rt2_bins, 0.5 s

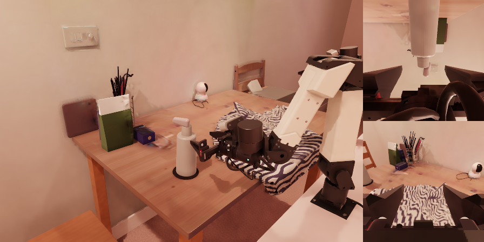R 309 -96 280, 81 56 -19, 57 -82 -1, 63. L 339 489 159, 99 0 -11, 0 100 -1, 87. Camera -137 1023 516, 68 -63 -39, -68 -73 0

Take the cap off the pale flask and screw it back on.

1 128 128 128 128 128 128 71 128 128 128 128 128 128 1
